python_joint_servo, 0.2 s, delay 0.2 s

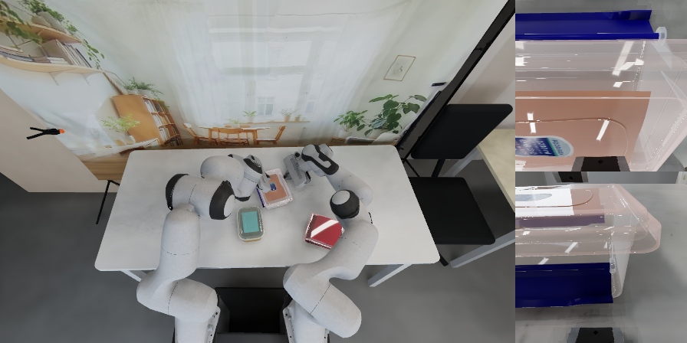R joints -39 82 52 -68 -6 107 -70, 663 -166 13, -28 78 -56, 95 31 -4, 0. L joints -14 38 -10 -107 -74 153 -18, 609 -68 95, 19 -64 -75, 95 31 -2, 0. Camera -148 -40 1255, 57 2 -82, 2 -100 -1
right.servo_j([-0.684, 1.438, 0.901, -1.184, -0.104, 1.861, -1.215])
right.gripper.move(0.000)
left.servo_j([-0.244, 0.664, -0.176, -1.868, -1.290, 2.667, -0.315])
left.gripper.move(0.000)

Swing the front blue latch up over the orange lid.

right.servo_j([-0.673, 1.434, 0.887, -1.174, -0.070, 1.869, -1.254])
left.servo_j([-0.250, 0.692, -0.184, -1.861, -1.322, 2.716, -0.273])
